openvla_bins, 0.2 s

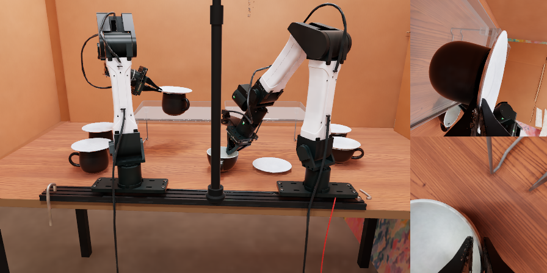R 88 50 1119, -42 74 52, 73 -7 68, 8. L -169 -171 1195, 83 33 45, 41 -91 -10, 5. Camera 443, 0 -95 -31

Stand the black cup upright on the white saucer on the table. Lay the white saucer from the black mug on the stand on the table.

127 116 126 130 128 129 0 128 116 124 129 128 127 0
